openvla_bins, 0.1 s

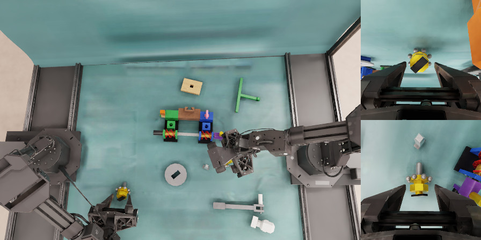R 168 133 993, -22 35 91, -33 -91 27, 53. L -204 268 964, 6 -45 89, -100 -6 4, 52. Camera 1039, -1 -28 -96

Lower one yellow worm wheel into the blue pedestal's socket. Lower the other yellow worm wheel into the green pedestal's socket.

128 128 128 129 129 128 157 128 128 128 128 128 129 159
